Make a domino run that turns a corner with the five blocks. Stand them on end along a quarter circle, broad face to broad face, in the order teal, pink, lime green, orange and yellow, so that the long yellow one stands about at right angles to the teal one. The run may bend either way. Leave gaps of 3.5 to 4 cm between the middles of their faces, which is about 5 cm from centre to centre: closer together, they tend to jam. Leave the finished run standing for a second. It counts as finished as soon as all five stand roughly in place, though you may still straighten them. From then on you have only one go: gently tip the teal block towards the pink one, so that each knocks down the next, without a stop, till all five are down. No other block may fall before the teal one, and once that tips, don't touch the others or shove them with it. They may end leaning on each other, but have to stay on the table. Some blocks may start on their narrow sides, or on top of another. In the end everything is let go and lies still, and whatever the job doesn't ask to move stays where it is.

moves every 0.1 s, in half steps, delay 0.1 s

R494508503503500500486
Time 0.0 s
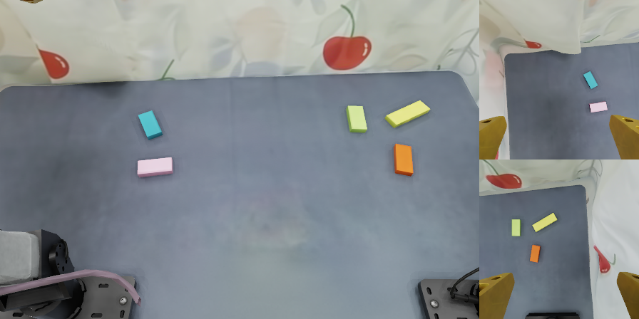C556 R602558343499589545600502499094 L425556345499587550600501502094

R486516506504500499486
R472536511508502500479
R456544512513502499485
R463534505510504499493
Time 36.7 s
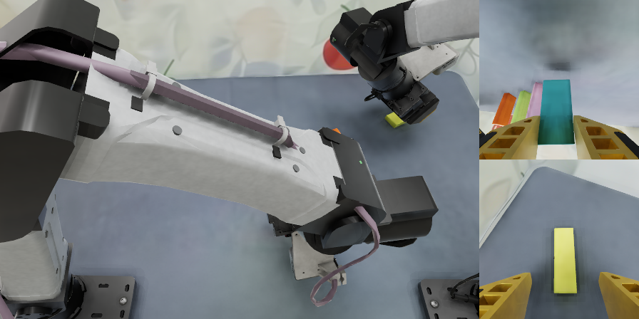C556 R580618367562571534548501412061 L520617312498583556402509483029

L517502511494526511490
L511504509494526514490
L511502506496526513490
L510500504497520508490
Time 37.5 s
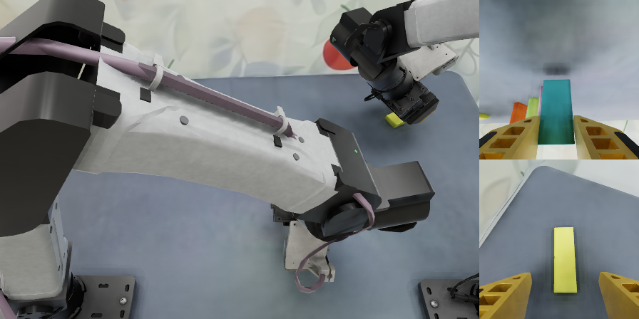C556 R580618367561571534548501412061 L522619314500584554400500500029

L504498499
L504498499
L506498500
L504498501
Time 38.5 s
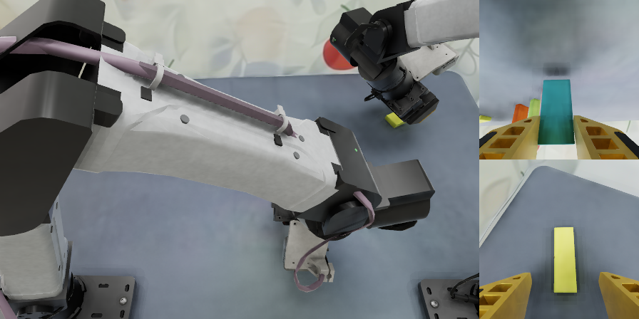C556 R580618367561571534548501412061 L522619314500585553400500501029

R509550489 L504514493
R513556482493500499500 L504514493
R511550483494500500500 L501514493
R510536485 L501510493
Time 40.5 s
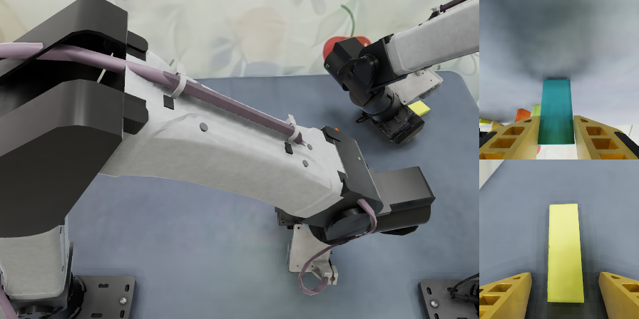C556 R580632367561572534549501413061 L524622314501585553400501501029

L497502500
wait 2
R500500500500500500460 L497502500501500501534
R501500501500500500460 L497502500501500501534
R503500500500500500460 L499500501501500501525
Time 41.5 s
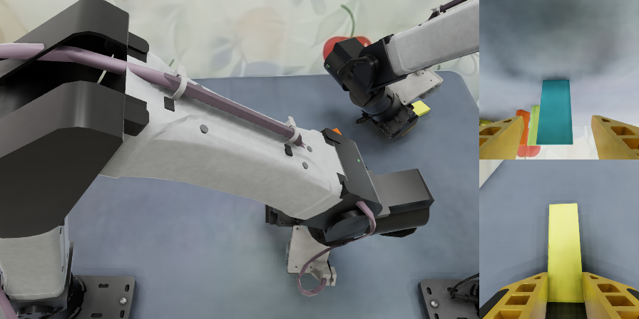C556 R580632367561572534549501413029 L524622314500585553400500501061

R496464513507502504490 L516462490501502493500
R487444510507500504490 L517444486500502492500
R479424510508498506490 L518424485500500489500
R480420517513500513490 L500410494502494487500
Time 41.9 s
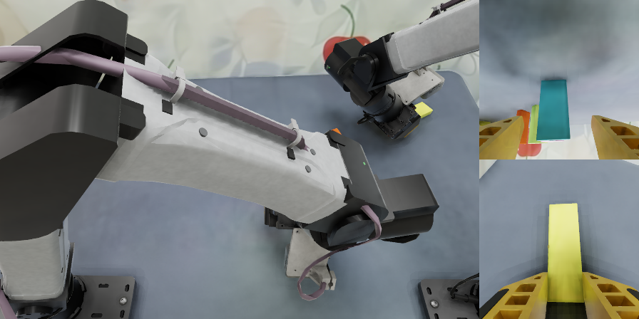C556 R581630365562572531549496413029 L523620312498585553400497502061

R487424521515506518490 L480400503502488484500
R491436517513508518490 L470400510502486482500
R490448510508508526490 L459422521503478483500
R486450508507508530490 L443446531502472487500
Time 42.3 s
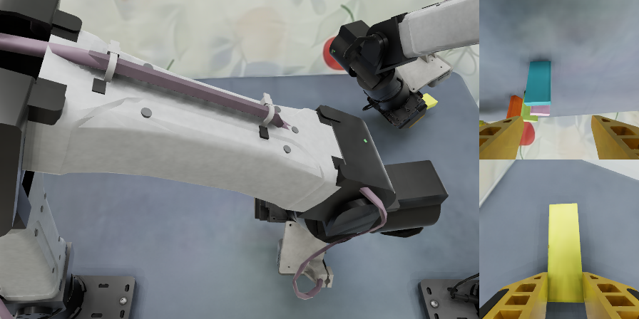C556 R580624365559575530548498412029 L518610311496585553400497498061

R479450507507508535490 L426466542501466493500
R476452510508506531490 L433478535501470496500
R476456507508506531490 L433480532503472494500
R475456505505508531490 L426480531501472493500
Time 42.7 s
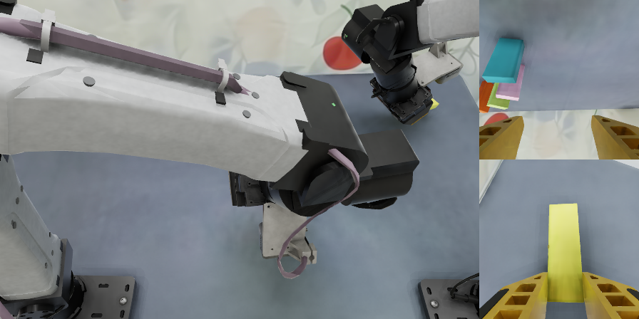C556 R580621364550582526544501410029 L508607316489584552401497484061

R475454503504508535490 L412478536501468493500
R474456508508508531490 L432478531501474493500
R473456504507508533490 L435482531501474493500
R470456501504508535490 L428486532503472494500
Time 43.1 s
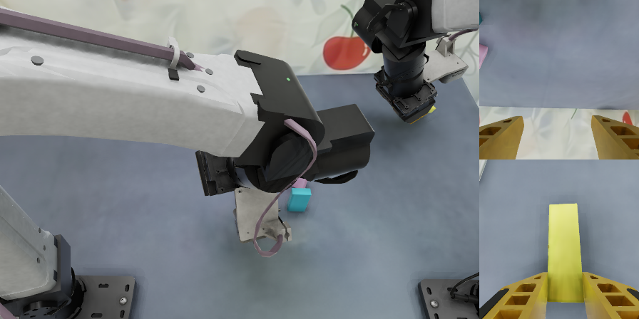C556 R578620362541589521541503409029 L497606320482584551405498470061

R469454500504508538490 L418486536503468494500
R466452500505508540490 L416486538503468494500
R463454497503508540490 L415488539503468494500
R463454497503510540490 L416490538503468494500
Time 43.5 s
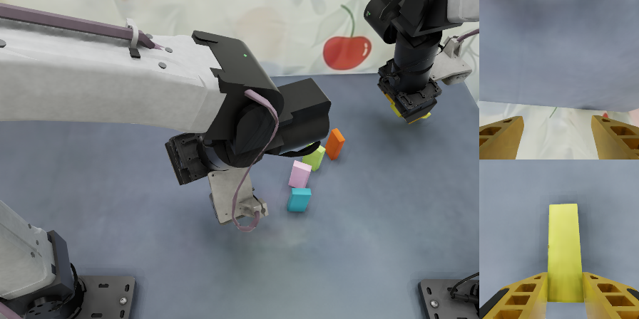C556 R576618360528595516536505407029 L484606326474584547411498455061

R465454498503510540490 L418490536503470494500
R463454500504510541490 L418490536503470494500
R462452498504510541490 L418492536503470494500
R460452497503510542490 L419492538503472494500
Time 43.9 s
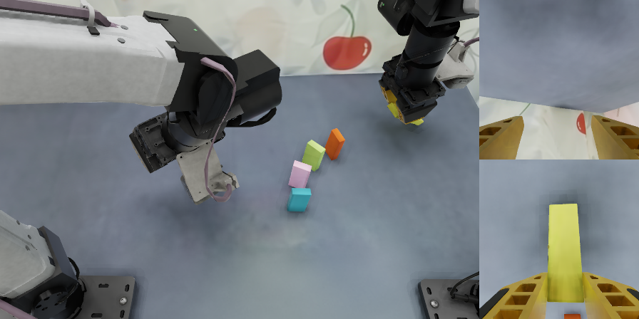C556 R573617358513599510531506405029 L470607332465584541421498439061

R460452497503510542490 L419492538504472496500
R460450497504510544490 L419490538503474497500
R456450493504510547490 L418488533503470497500
R455452488501510547490 L419486532503468497500
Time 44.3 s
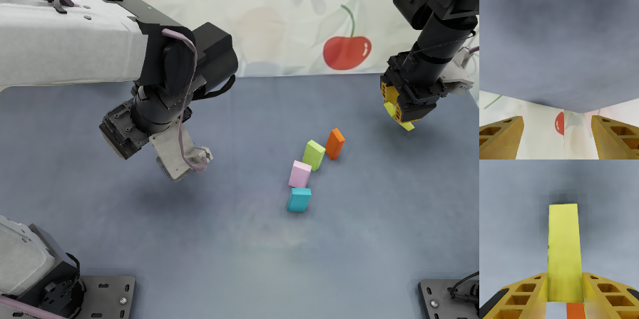C556 R570615356496600506524507403029 L456607338458584534434498425061

R459458487500508540490 L438486525503476497500
R458466480495510544490 L459480518504480496500
R456468476494510548490 L472474514504482496500
R454468470494512554490 L484474515506488497500
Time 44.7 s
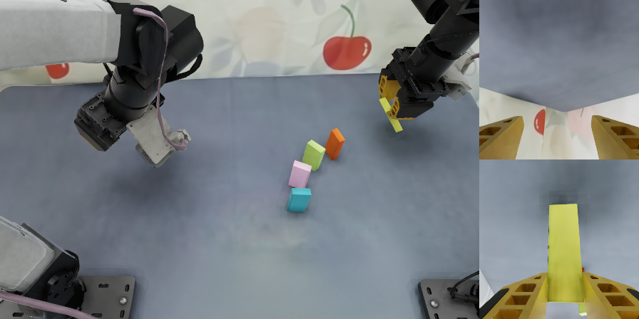C556 R566612355479598504518508402029 L446607341454584527446497416061

R449466471494512557490 L493478513507492496500
R456466481498508544490 L497484511506494497500
R458468483497508542490 L496486510504496496500
R462470484498508541490 L496486510504496496500
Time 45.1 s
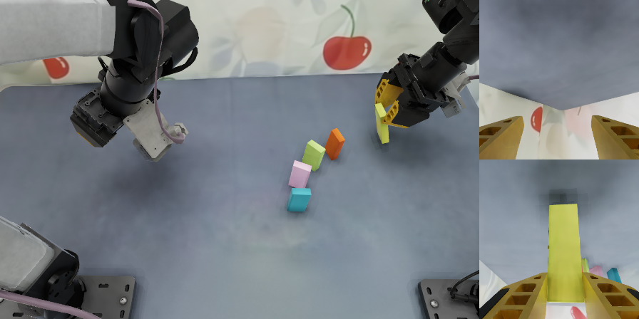C556 R562612351459591501510506401029 L445606342453584527448498415061

R465472484497508540490 L497484508503496497500
R470470487500506531490 L500486508
R470472490500506531490 L500492506
R472474491500508534490
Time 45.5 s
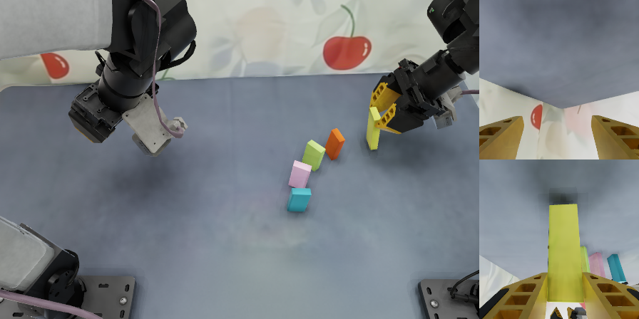C556 R559613349447585500506503400029 L445604343453584527449500414061

R473478490498508538490
R477474491500506531490
R479474493498506530490
R480474497500506531490
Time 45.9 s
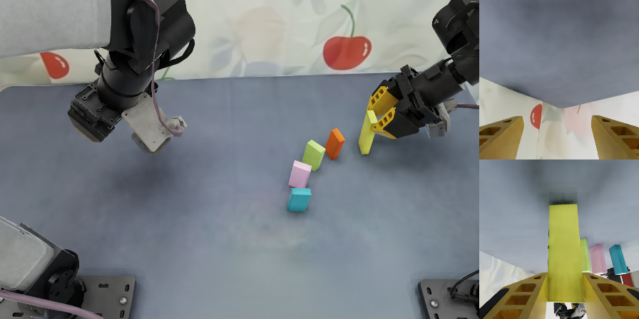C556 R557614348437578500501501400029 L445604343453584527450500414061

R484476498500504525490
R486476497501502518490
R486478497501500513490
R487480498503500511490
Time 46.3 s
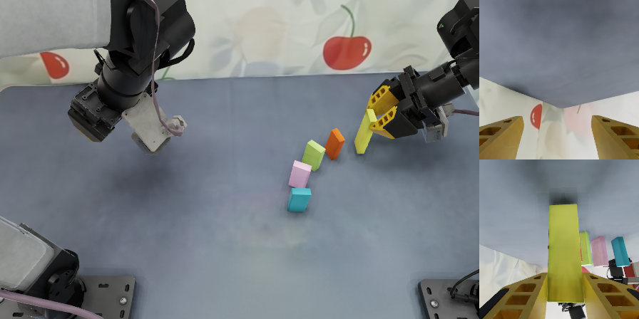C556 R556613347431573501499500400029 L445604343453584527450500414061

R487480498501500510490
R489482497501500510490
R490484499503500509490
R494486500
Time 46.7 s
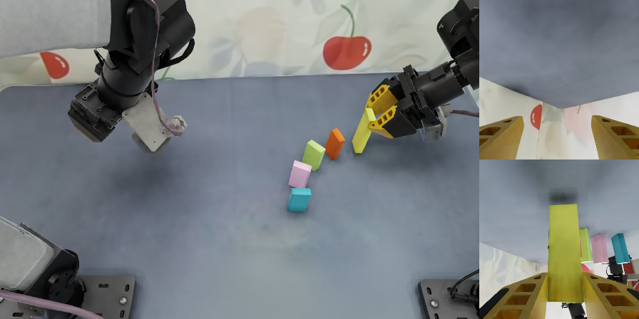C556 R555612347429571501499500400029 L445604343454584527450500414061

R497488500
R499490501
R500496500
hold
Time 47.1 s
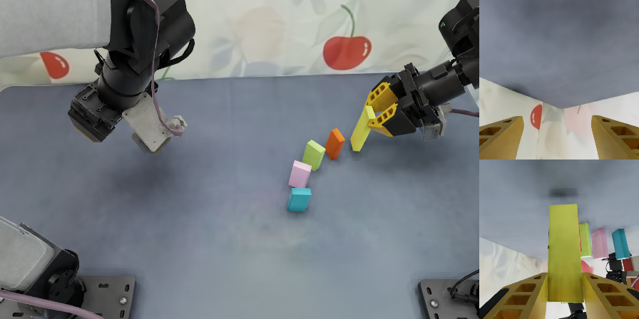C556 R555611347428569502499501400029 L445604343454584527450500414061

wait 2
R503508497
R506514494500502497490
R507514493
R507514499
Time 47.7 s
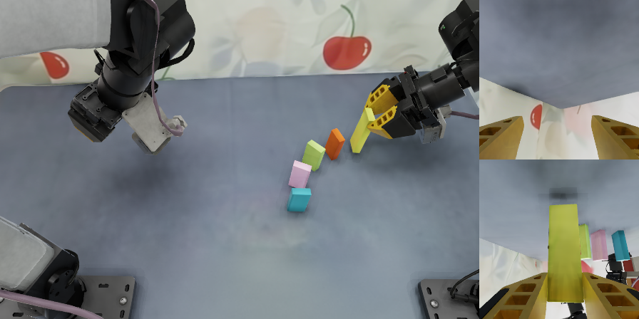C556 R555612346428569502499501400029 L445604343454584527450500414061

R507516504501504496490
R507516504
R507518501
R507518504
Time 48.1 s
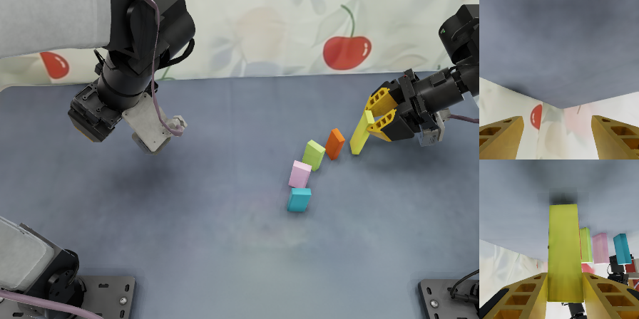C556 R555613347428569504498503400029 L445604343454584527450500414061

R507516504
R507516501
R506516500
R506516500
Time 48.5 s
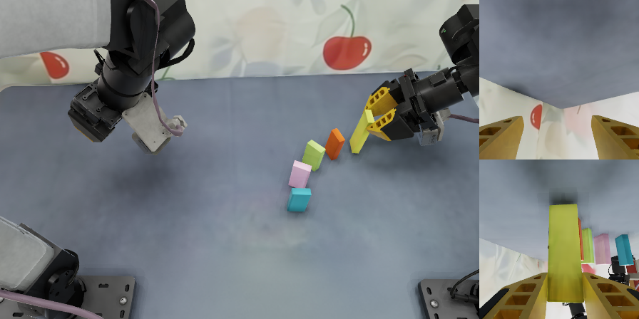C556 R555613347428569505497504400029 L445604343454584527450500414061

R506516500
R504514499
R504512499
R503510500
R501506499
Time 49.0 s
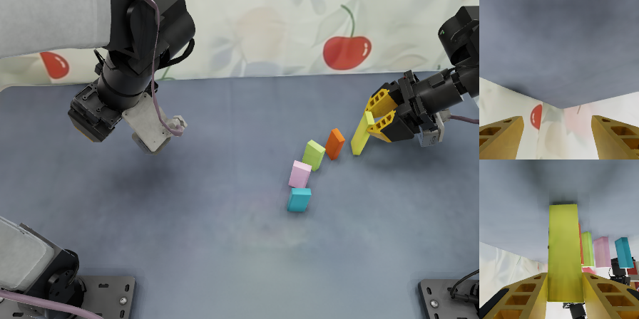C556 R556615347429570504497503400029 L445604343454584527450500414061

hold
hold
hold
R500500500500500500534
R500500500500500500534
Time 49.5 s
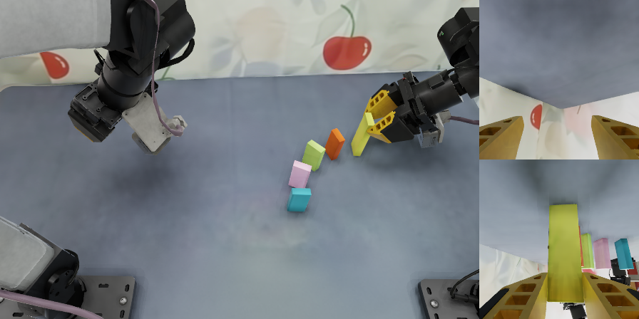C556 R556615347429570504497502400032 L445604343454584527450500414061

R500500500500500500526
hold
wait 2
R506482506504500501500
R513464513507502501500
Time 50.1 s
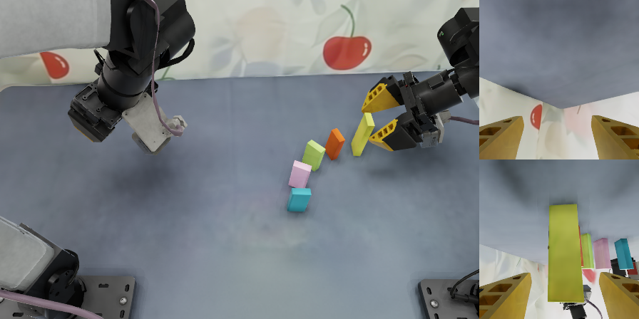C556 R556615347429570504497502400061 L445604343454584527450500414061

R518446513508502500500
R520428514511498500500
R515418510521492496486
R511418506528486492486
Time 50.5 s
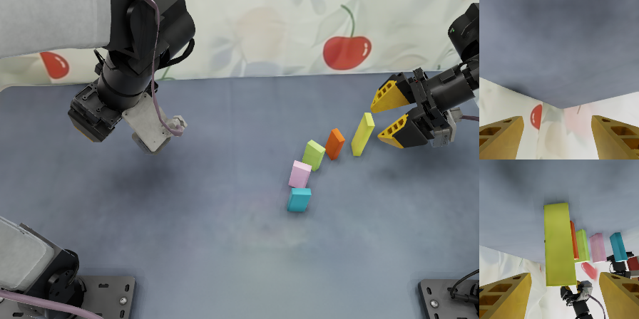C556 R559611346429571502494497400058 L445604343454584527450500414061

R496432487534476483479
R482446473537466478486
R475464463538464473479
R475476457537464472485
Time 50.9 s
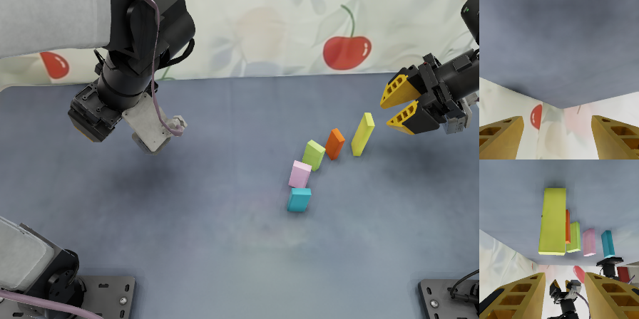C556 R559603343435576503505509400031 L445604343454584527450500414061

R478492452534466469481
R481504452533468468488
R481510455531468466487
R482510456530470468493
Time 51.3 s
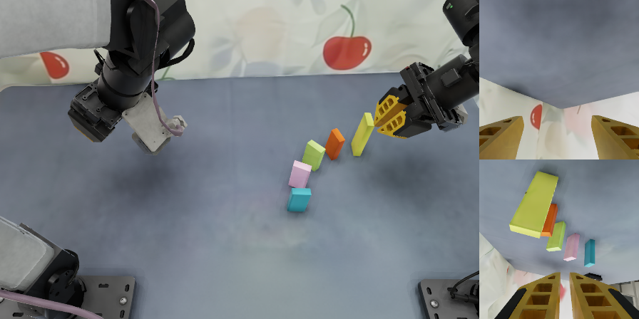C556 R553603335445584504525521406003 L445604343454584527450500414061

R480510460533470468500
R482508462533472468500
R482508465534472466500
R482508467536474468500
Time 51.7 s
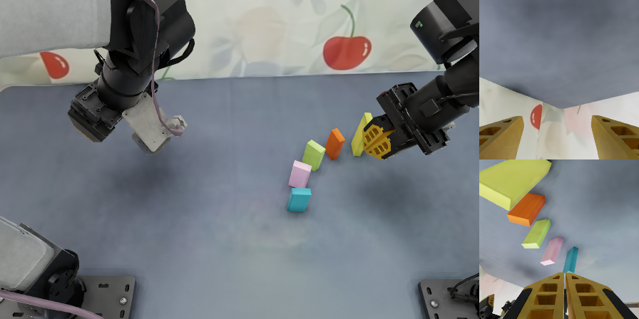C556 R548605326457590507546528416000 L445604343454584527450500414061

R482510470536476468500
R483508472536478468500
R482508473534478469500
R482508476536480471500
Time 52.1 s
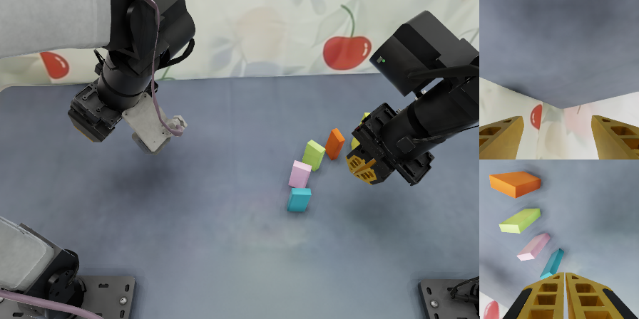C556 R542609319471595513566530431000 L445604343454584527450500414061

R480508477537480472500
R479510479537480472500
R479514481537478469500
R477516483537478469500
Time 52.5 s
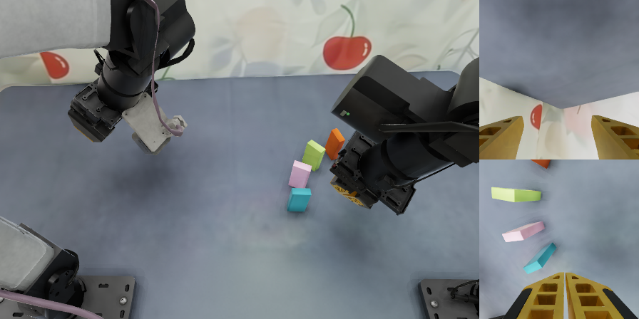C556 R537611312481595524580529448000 L445604343454584527450500414061

R476514484538478471500
R470510487538478473500
R465508490538476476500
R458502491538476479500
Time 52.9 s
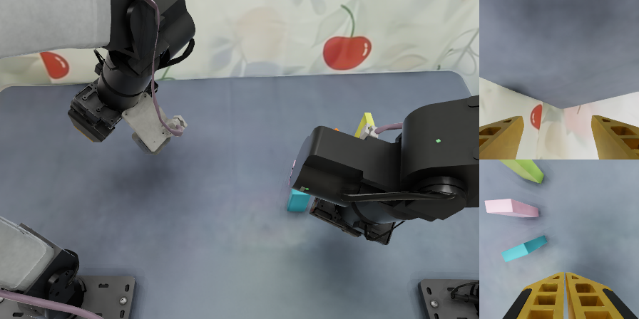C556 R534617306494594535592519466000 L445604343454584527450500414061

R462488501533484490500
R459486507530486493500
R459486510528484495500
R455490505527482493500
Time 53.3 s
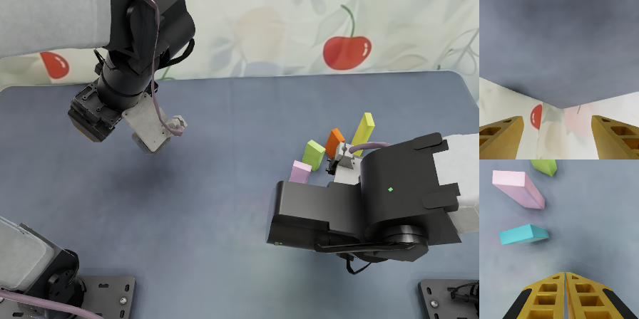C556 R530621303500589545597512478000 L445604343454584527450500414061

R465486507521486496500
R467482512520486494500
R470482518521484493500
R469484520523480492500
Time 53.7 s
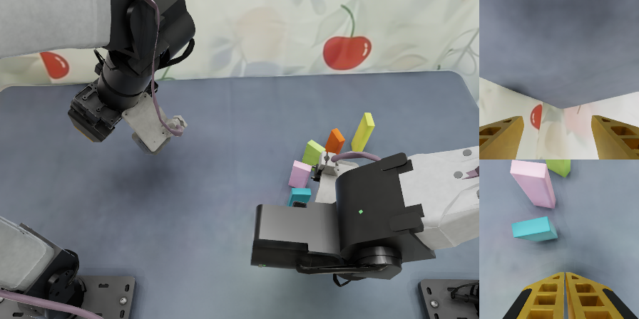C556 R527622304502586552598508484000 L445604343454584527450500414061

R470484521523480492500
R472480517518482493500
R474478517518482493500
R477476517518482493500
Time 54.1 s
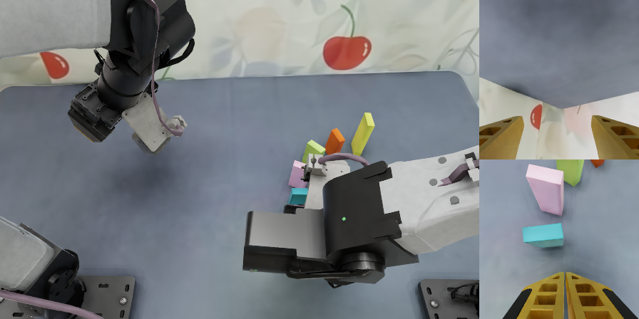C556 R526623306503582557600502491000 L445604343454584527450500414061

R477478514517484494500
R479478510514488497500
R480480506511492500500
R479480504510492501500
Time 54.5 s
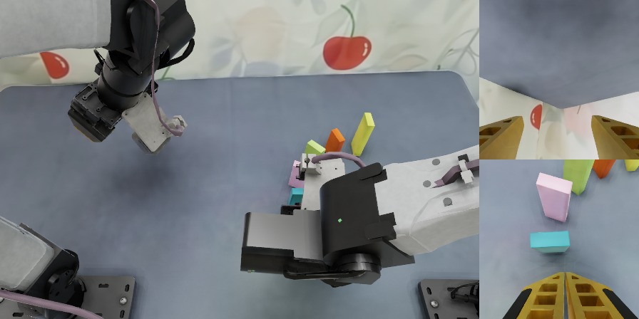C556 R526623307503580560600499496000 L445604343454584527450500414061

R480480503508494503500
R480480503508494503500
R483484503506496503500
R491490503
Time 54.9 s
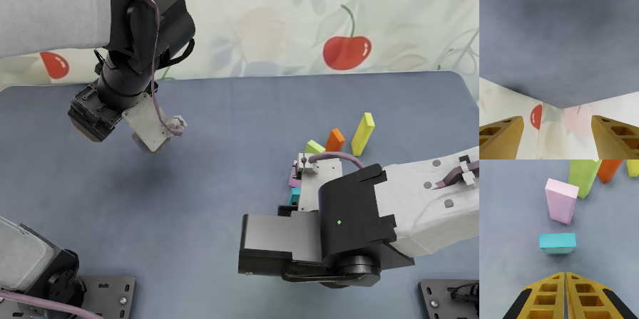C556 R524621307501578562600500498000 L445604343454584527450500414061

R496494501
hold
hold
hold
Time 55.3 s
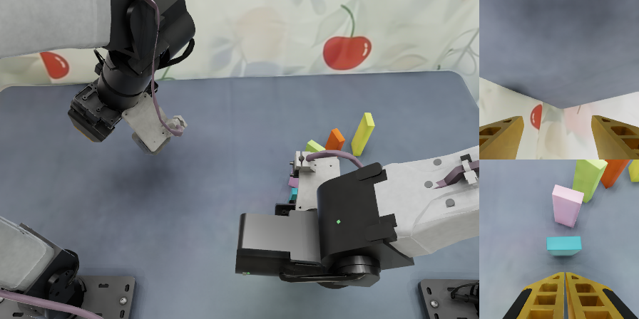C556 R523620308501577563600500499000 L445604343454584527450500414061

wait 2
R501500510
R500498520501500501500
R498496530
R504496538503500500500
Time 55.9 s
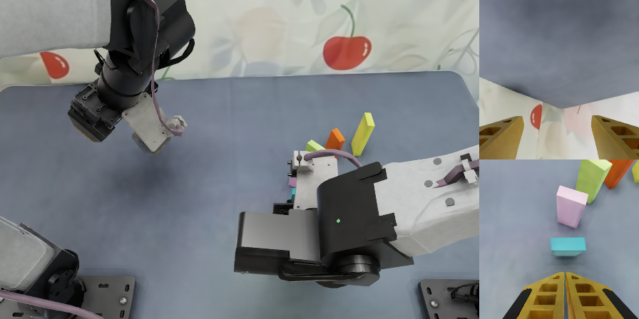C556 R522620308499577563600501500000 L445604343454584527450500414061

R507496538
R510498535
R513498527
R514500523
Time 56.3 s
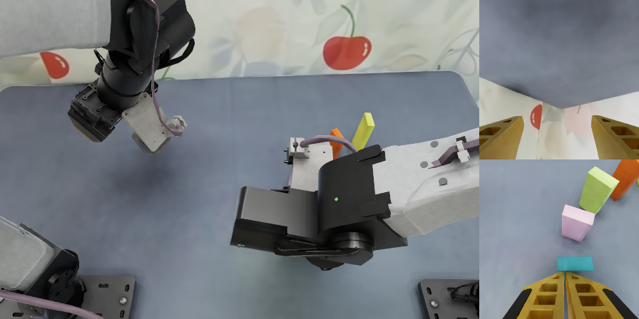C556 R521620313499577564600502500000 L445604343454584527450500414061

R513500521
R514500523
R514500517
R515502516
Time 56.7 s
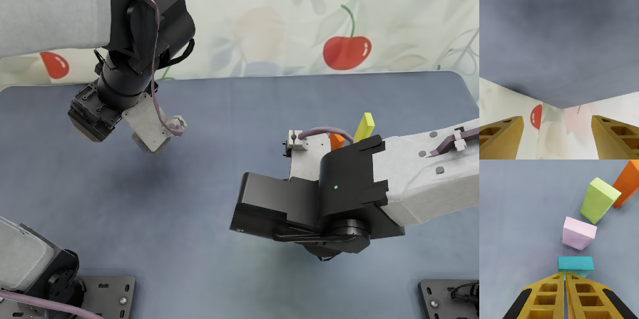C556 R521620316499576564600501501000 L445604343454584527450500414061

R514502517
R515502513
R516502507
R514502503
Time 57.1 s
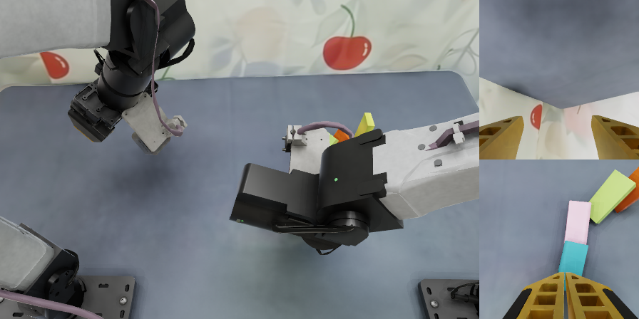C556 R521620318499576565600501501000 L445604343454584527450500414061

R514502503
R516502504
R514502503
R511502503
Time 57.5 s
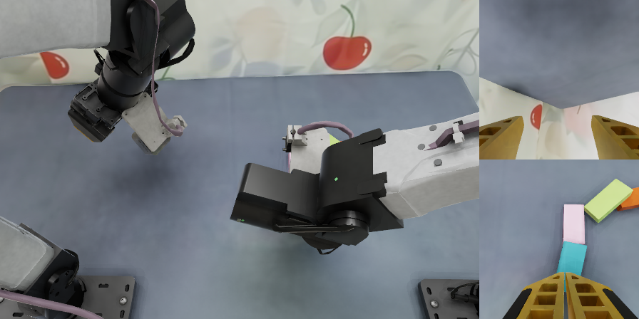C556 R521620318499576565600500501000 L445604343454584527450500414061

R507500501
hold
hold
hold
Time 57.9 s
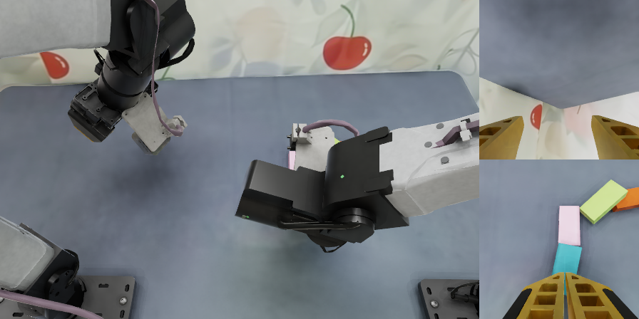C556 R523620319500576565600501500000 L445604343454584527450500414061

hold
hold
R499494490
R497486483500498500500
R496468470500498500514
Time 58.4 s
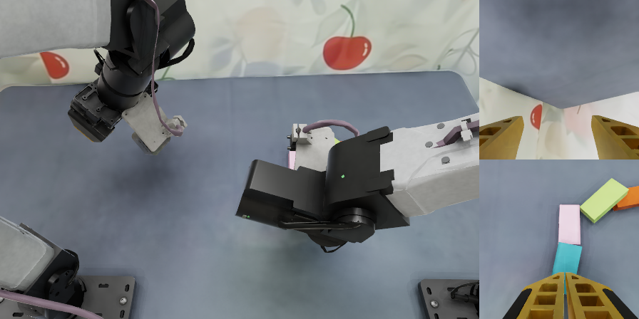C556 R523620319500577564600500500000 L445604343454584527450500414061

R490452462500498503510
R479436456501500510524
R475428455503502514516
R476436459503504514525
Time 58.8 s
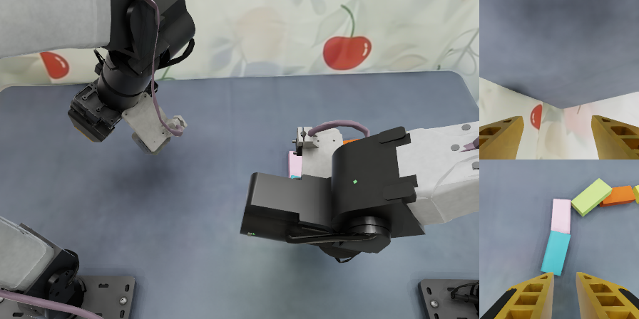C556 R525614312502578563600495503023 L445604343454584527450500414061

R480446466503506511518
R482464481503506511508
R482476490503504511500
R484482496503502509500
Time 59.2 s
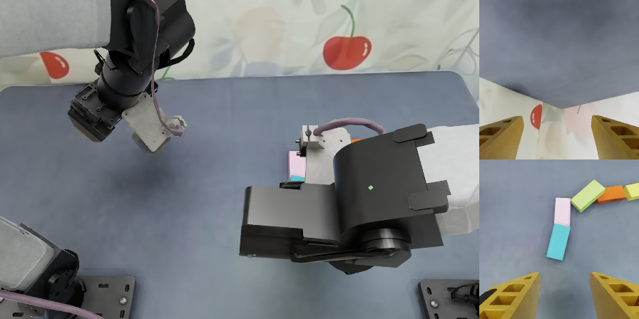C556 R524608308501578563600497502044 L445604343454584527450500414061

R484484496504502507500
R484484496504500507500
R484484496504500507500
R490486499
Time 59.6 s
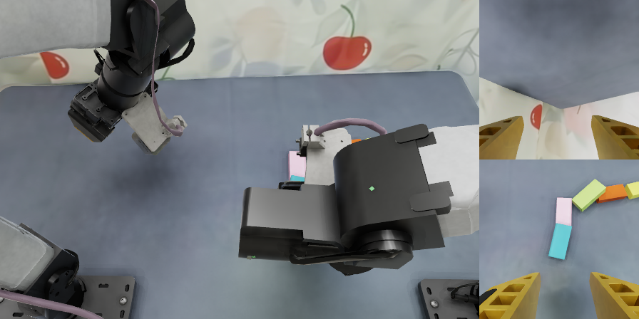C556 R523607307500578563600499501044 L445604343454584527450500414061

R494490500
R499494501
hold
hold
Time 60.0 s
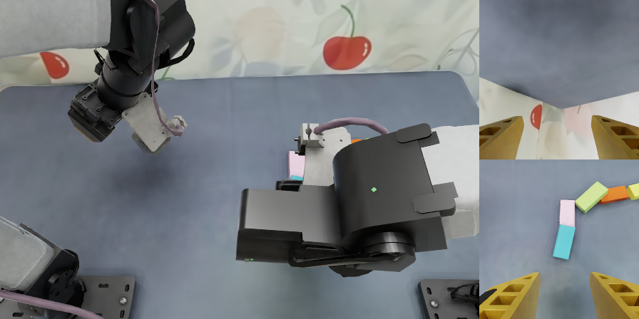C556 R522606307499577564600501501044 L445604343454584527450500414061

hold
hold
hold
hold
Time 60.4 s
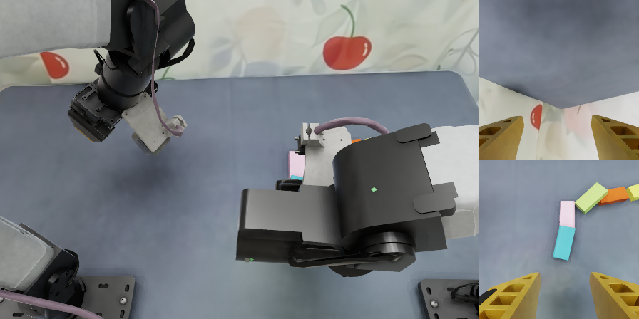C556 R522606307499577564600501501044 L445604343454584527450500414061

hold
hold
hold
hold
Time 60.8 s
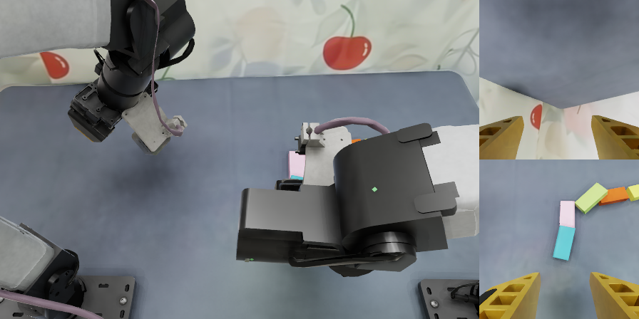C556 R522606307499577564600501501044 L445604343454584527450500414061

hold
hold
hold
hold
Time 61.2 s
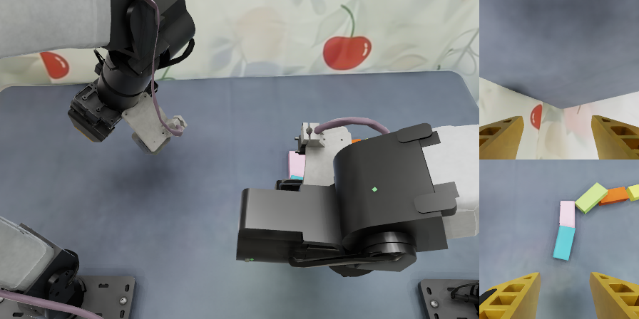C556 R522606307499577564600501501044 L445604343454584527450500414061

done
